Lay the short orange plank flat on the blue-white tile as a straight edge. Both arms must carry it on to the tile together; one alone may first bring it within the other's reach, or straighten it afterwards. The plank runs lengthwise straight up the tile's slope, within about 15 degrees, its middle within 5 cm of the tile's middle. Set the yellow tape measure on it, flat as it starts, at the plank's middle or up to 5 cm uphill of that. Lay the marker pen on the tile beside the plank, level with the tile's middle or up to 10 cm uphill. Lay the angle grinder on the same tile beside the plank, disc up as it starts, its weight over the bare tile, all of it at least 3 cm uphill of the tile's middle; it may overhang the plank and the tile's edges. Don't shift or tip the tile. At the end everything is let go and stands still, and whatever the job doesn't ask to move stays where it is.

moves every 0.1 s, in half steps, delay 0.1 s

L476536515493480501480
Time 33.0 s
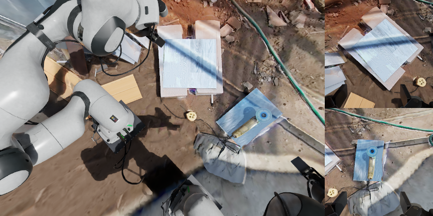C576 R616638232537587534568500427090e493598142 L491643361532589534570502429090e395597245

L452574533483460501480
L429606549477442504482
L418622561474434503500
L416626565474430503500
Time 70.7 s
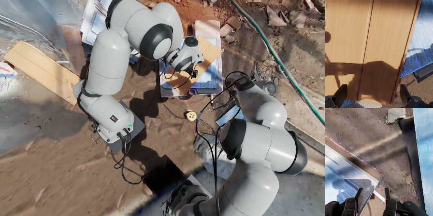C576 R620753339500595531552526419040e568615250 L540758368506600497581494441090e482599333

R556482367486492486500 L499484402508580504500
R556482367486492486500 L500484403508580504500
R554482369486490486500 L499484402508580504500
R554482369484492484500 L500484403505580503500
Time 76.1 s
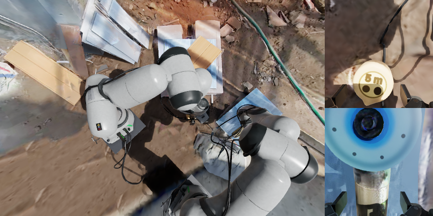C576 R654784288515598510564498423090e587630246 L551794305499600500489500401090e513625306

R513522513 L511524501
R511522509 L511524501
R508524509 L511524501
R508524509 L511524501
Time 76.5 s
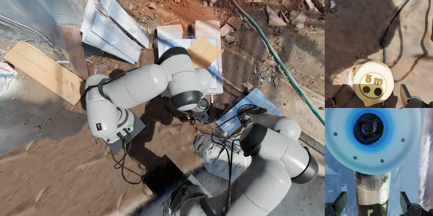C576 R654784288515598511563499423090e588630245 L552794305500600500489500401090e513626306

R508524509 L511524501
R508524509 L511524501
R508524509 L508522501
R509524508 L506518501
R509522505 L504512499
R507516502 L503504500
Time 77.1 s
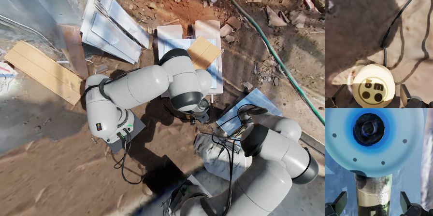C576 R655786289514598512563500422090e589631245 L553797305500600500489500401090e514628306

R504510505
R501504504
R501502504
hold
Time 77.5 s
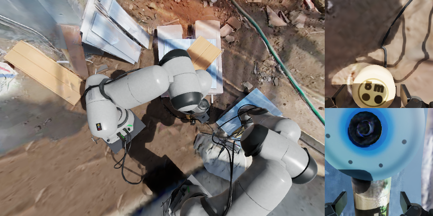C576 R655787289514598512563500422090e589633245 L553797306500600500489500401090e514628306

hold
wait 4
R500502500500500500460 L500498500500500500460
R500502500500500500460 L500498500500500500460
R500502500500500500460 L500498500500500500460
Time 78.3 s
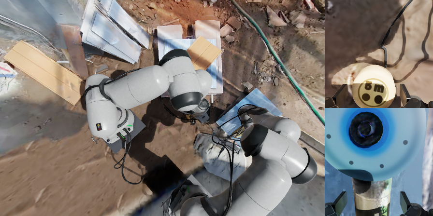C576 R655787289514598512563500422082e589633245 L553797306500600500489500401080e514628306

R501500502500500500460 L500498500500500500460
R500498500499500498460 L500498500500500500460
R500498497499500498460 L500498500500500500460
R500498497499500498460
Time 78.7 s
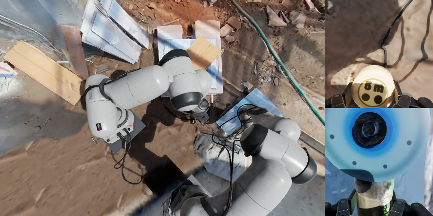C576 R655787290514598512563501422057e589633245 L553797306500600500489500401071e514628306

R500498497
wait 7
R507484505500500497490 L498444504
R513470510502500496490 L495390507
R521450516505500493490 L491340518
R526430522506500492490 L479306525500498503490
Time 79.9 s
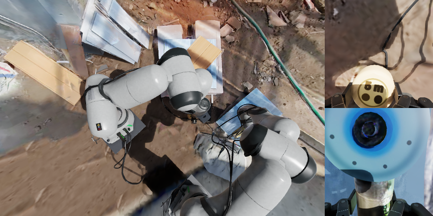C576 R655787290514598512563500422058e589633245 L556790307502600501490501401071e511621307

R519392520506500492490 L473312561500494503490
R513354518508500494490 L469330597498490501490
R490324516507502496490 L469378635498486501490
R465302514507502499490 L475422657498482501490
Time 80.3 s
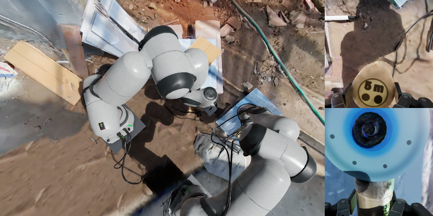C576 R657782291517598512564498423057e586628246 L557764319502600503497503400071e499603312

R418320514505506503490 L484458665499480498490
R378348513503508510490 L495480663499480498490
R344390513500508513490 L507488661499480498490
R331424513502508514490 L519490664500482497490
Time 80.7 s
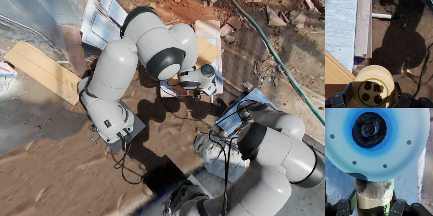C576 R645766294517598512563499423057e577616246 L553758346503600505510505401071e490598322

R331444513500508513490 L528492667500482497490
R340450514502510512490 L530496670500480497490
R349448519503510510490 L530502670500480497490
R353444524503510510490 L530506670499480496490
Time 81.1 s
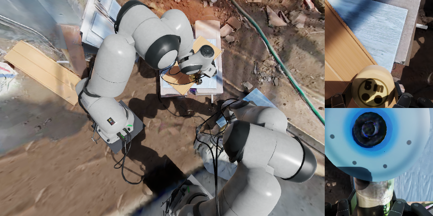C576 R619769295511599507562499422057e565611248 L555754372504600508523507403071e487601331

R354440528503510510490 L528522662497484497490
R351438531505510512490 L526536653497488497490
R348438530505510512490e436434467 L525558633496494498490
R346440527505510512490 L524574616
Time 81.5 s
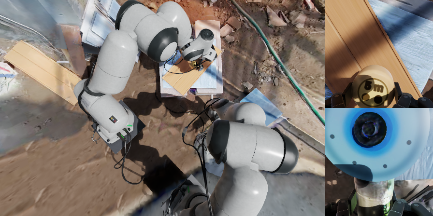C576 R599771297509600505560499420057e555610250 L557754392505599510532508405071e486607338

R350448524503510513490 L522582591
R357454523503508513490 L519582573
R373468520503508510490 L519570547
R383480519503508510490 L516558528
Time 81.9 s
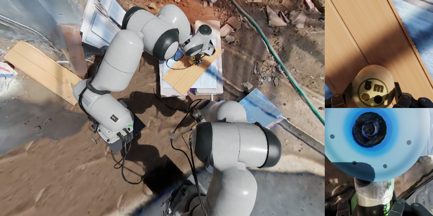C576 R574773299504600503558500419057e544610252 L558765406505599510533508406071e488619345

R403498518504508507490 L511536517
R419516518505508506490 L510520512
R433532520505506503490 L507508512
R441542526507506502490 L505504512
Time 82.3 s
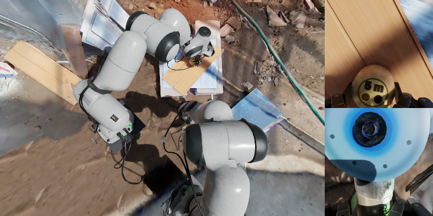C576 R560779298502600501558500418057e539613253 L559769407505599510533508406071e489624347

R458538530507506502490 L503506510
R470528536507506502490 L502508509
R484512537508506504490 L501508507
R492498538508508504490 L501508507
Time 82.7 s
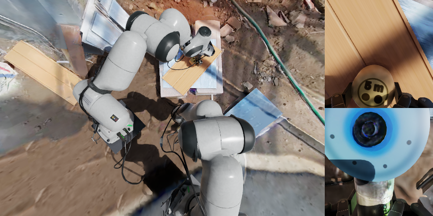C576 R555790297503600501558499419057e537622257 L559769407505599510533508406071e489624347

R494492534507508505490 L501508507
R493490529505506506490 L501508507
R492492525505506506490 L501508507
R491494520505506506490 L502508509
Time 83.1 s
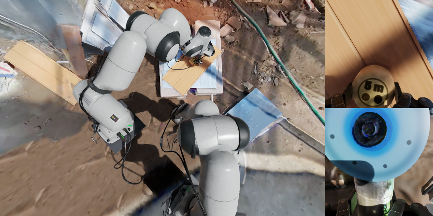C576 R555794297503600500558498418057e537626259 L559769407505599509532507406071e489625347

R491492518502506506490 L501506507
R489492515502506506490 L501506504
R489492515502506506490 L501506502
R489492515502506506490 L501504502
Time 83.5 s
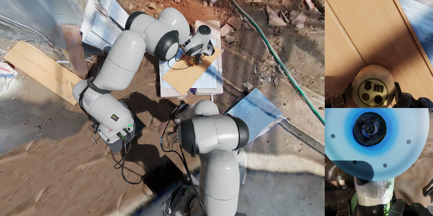C576 R555795297503600500557498418057e537628259 L559769408505600508532506405071e488625348

R489492515502506506490 L501504502
R489492515502506506490 L501506502
R489492515502506506490 L501506502
R489492515502506506490 L501506502
R489492515502506506490 L501506502
R489492515502506506490 L501506502
R489492515502506506490 L501506502
R489492515502506506490 L501506502
R489492515502506506532 L501506502502500499519
R489492515502506506532 L501506502502500499519
R489492515502506506532 L501504502502500499519
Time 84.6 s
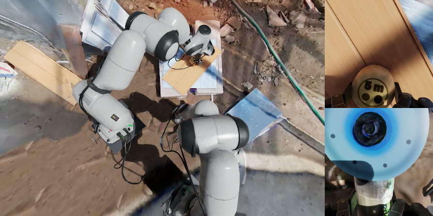C576 R555795297503600500557498418063e538628259 L559769408505600508532506405077e488626348

R489492515502506506526 L501504502502500499513
R489494509501504507513
R490496501499504506500
R493496495 L500496500
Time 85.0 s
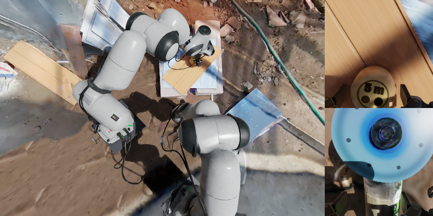C576 R554795300502600502556500417089e538628259 L560771408505600508532506405090e488626348

R495496494 L499496498
R494496492 L497496497
R494496492 L497496497
R494496492 L495498497
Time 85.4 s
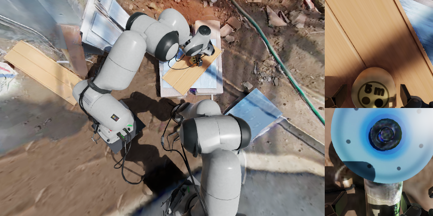C576 R554795300502600502556501417089e539627259 L560770408506599508532506405090e488626348

R494496492 L495498497
R494496492 L495498497
R494496492 L495498497
R498454488497498500500 L495458497
R503412487496494495500 L495420497
R507362486496494495500 L490390466498498501500
R507324484496494495500 L480374433495494504500
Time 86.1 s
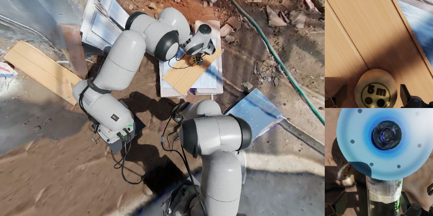C576 R555789300502600502556500417089e537621256 L562765410508599510532507405090e488622347

R532318470502490496500 L466394378492488506500
R559324456505484496500 L454422335491482508500
R605366436508474494500 L446450305491476508500
R640406425509464492500 L446466295492474506500
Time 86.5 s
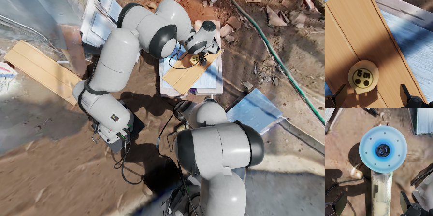C576 R559767300503600505558502419089e535605248 L561753397507600507535504406090e486611341

R663436427511460491500 L447470296494474505500
R669454431512458490500 L445470306497474505500
R667460441515456490500 L444468315497474505500
R659460448517456489500 L445466319497474505500
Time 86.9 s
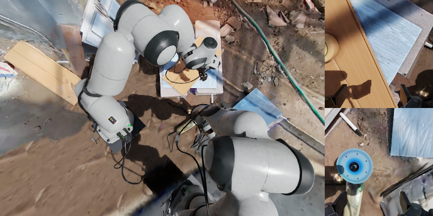C576 R586757288506599512573504431089e556594237 L558752364504600502545500411090e486599329

R655458451518456490500 L451474322498474504500
R653456453518456490500 L456480326498476504500
R652454454518456490500 L467498327500480503500
R649454454519458489500 L475512330503484503500
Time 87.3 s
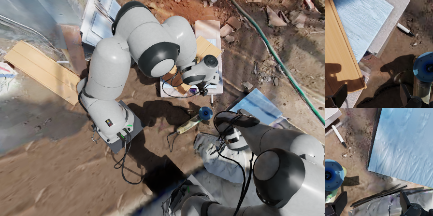C576 R611751280506597522584507447089e579592223 L555751336502600500553499415090e488593317

R598466470514468491500 L486530334503486503500
R548480489508478494500 L494544340504490502500
R505492509502486496500 L504556346503492500500
R479496525502488499500 L508568350503492500500
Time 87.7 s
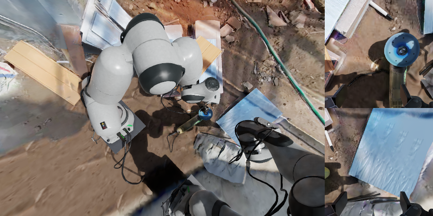C576 R626748273507596528589506455089e589591210 L555755313502600500555499417090e492594307

R478498526502488499500 L503552401503494500500
R486498517500492497500 L503534453504494502500
R494500508499494498500 L503514497504492502500
R498500504499494498500 L505502519503492500500
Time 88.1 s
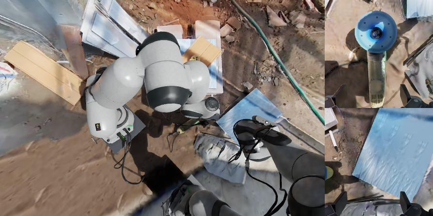C576 R624747276507595529590507457089e589591211 L555763295501600499555499416090e499598298

R498500504499494498500 L504496520503492500500
R498500504499494498500 L499496511503492500500
R498500504499494498500 L498498507503494500500
R498500504499494498500 L497498505503494500500
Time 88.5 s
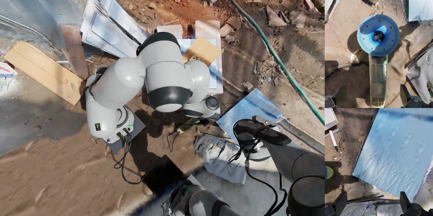C576 R624747276507595529590507458089e589591211 L556763297502600500556499417090e499599299

L497498505503494500500
L497498503503494500500
L497498503
L497498503
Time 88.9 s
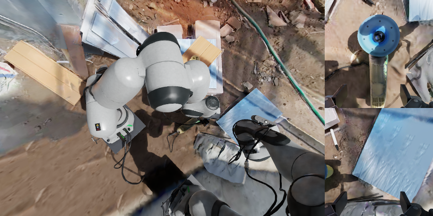C576 R624747276507596529592506460089e589591211 L556763297502600500556499417090e499599299

L497498503
L497498503
L497498503
hold
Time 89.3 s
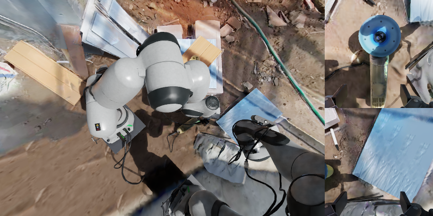C576 R624747276506596529591506460089e589591211 L556763298501600501557500418090e499599298

hold
hold
hold
hold
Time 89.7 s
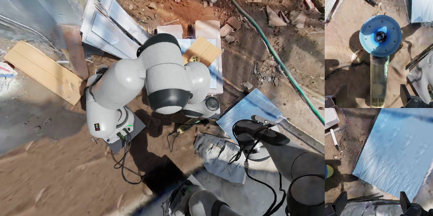C576 R624747276506596529591506460089e588591211 L556763298501600501558500418090e500599297

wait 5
L502538490
L506580479
L508610478
L510630481
L515634490
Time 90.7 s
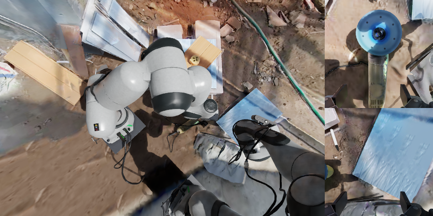C576 R624747277506596529591506460089e588591211 L555771295502600501558500418090e504605296

L519630497
L520624502
L518618503
L517586502
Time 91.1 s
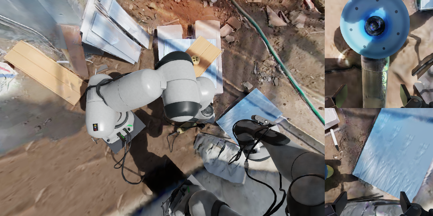C576 R624747277506596529591506460089e588591211 L555785295501600501558500418090e511617295

L516558500
L514534498
L513518500
L511512501
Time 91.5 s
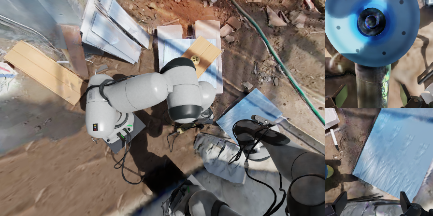C576 R624747277506596529591506460089e588591211 L556793295501600501557500418090e514624295

L507514499
L506514501
L504514499
L504514499
L504514499
L504514499
L504514499
L503514500
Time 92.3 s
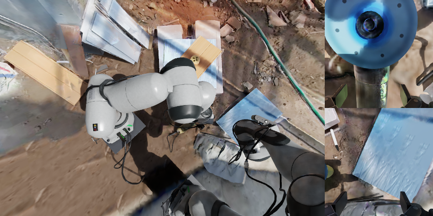C576 R624747277506596529591506460089e588591211 L557793295502600501558500418090e515625295

L503514500
L501512502
L501508502
L500506500
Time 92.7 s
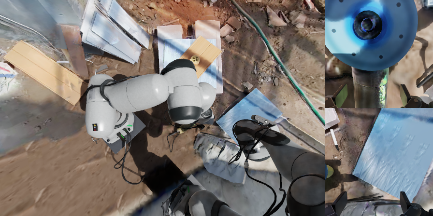C576 R624747277506596529591506460089e588591211 L557794295502600501558500418090e515626294

L500504500
hold
hold
R500502500500500500460 L498502501498500501460
R500502500500500500460 L498502501498500501460
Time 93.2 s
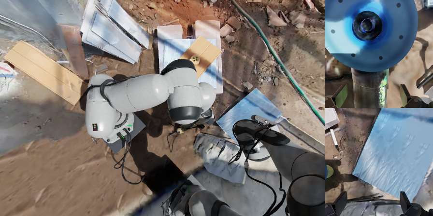C576 R624747277506596529591506460089e588591211 L557794295502600501558500418089e515626294

R500502500500500500460 L498502501498500501460
R500502500500500500460 L500502500498500501460
R500502500500500500470 L504500486497502500460
R500502500500500500479 L504500486497502500460
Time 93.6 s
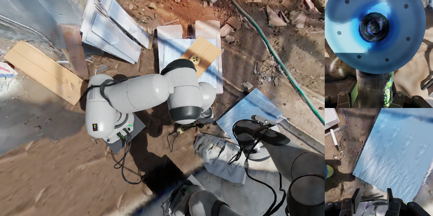C576 R624747277506596529591506460043e588591211 L557794296501600502558501419058e515626295

R500502500500500500492 L504500486497502500460
L504500486
L504500486
L504500486
L504500486
L504500486
L504500486
L504500486
L504500486
L504500486
L504500486
L504500486
L510488487
L517478489497502497490
L522460489498502494490
L529442488498502494490
L517390496498500494490
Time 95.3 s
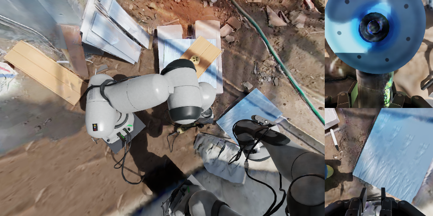C576 R624747276506596529591506460028e588591211 L557794296501600502558501418058e514625295

L507338505499500493490
L491288520499498493490
L470252536501498494490
L449236545
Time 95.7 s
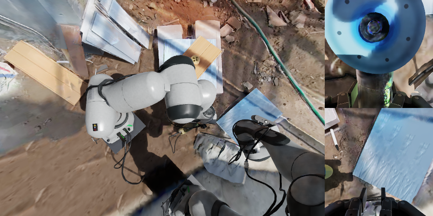C576 R624747276506596529591506460028e588591211 L560784295503600502558499418058e511617295

L436234548502498496490
L426244554
L422256557503502495490
L417272572503502495490
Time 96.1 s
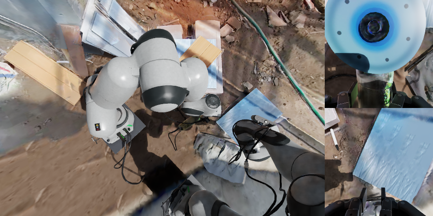C576 R624747276506596529591506460028e588591211 L555751301503600502560500420058e490591298

L416284583502502493490
L410300601504502492490
L406312615504504492490
L401330627505504491490
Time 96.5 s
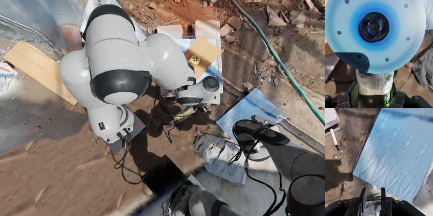C576 R624747276506596529591506460028e588591211 L544728313502600502560500420058e467576297

L397344636505504491490
L398364646505504491490
L397378648504504489490
L401392653504506489490
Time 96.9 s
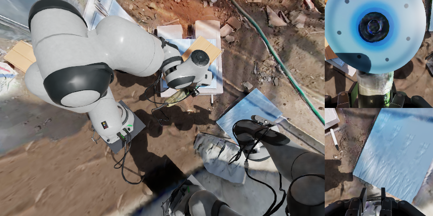C576 R624747276506596529591506460028e588591211 L529713334502600502559501419058e448571294

L405398655505506491490
L417408663505512491490
L427412671506518492490
L451424682508528494490
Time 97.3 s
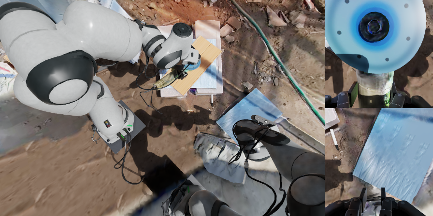C576 R624747277506596529591506460028e588591211 L515707355503600501556499417058e440570295

L470432692509536495490
L501452700507546496490
L524474704507552499490
L553498698507560499490
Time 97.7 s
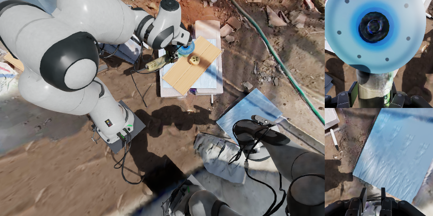C576 R624747277506596529591506460028e589591211 L509704379505600502539500408058e445572302

L575514693504564499490
L590524686504566499490
L596526680504568499490
L598522679504568499490
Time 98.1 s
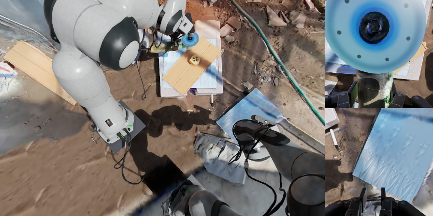C576 R624747277506596529591506460028e589591211 L518713402503600502507502400058e464580317

L598516676503568497490
L593514670503564495490
L587514667504562492490
R477514540505492496500 L579520653505554491490
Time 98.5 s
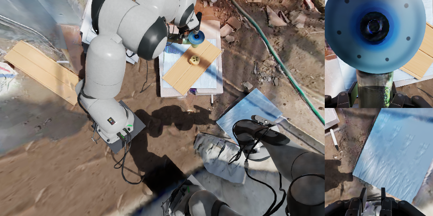C576 R624747277506596529591506460028e589592212 L530725422501600501473502404058e478596333

R455528580509482495500 L571524641505548491490
R431542617513474494500 L561530623505540488490
R420552638515470493500 L556532607507534486490
R421556642516470494500 L547532594507528486490
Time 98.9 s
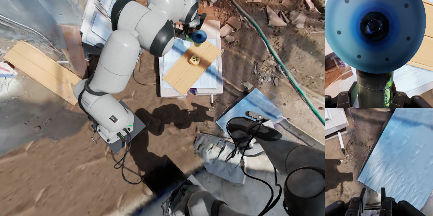C576 R616751289507594534595504469028e590597218 L539738436503600502453503412058e483613345

R425556641515470493500 L543530586508524485490
R430554637515470493500 L542526585511520483490
R434552636515470493500 L542526585513518484490
R443560626515474493500 L533514577511514485490
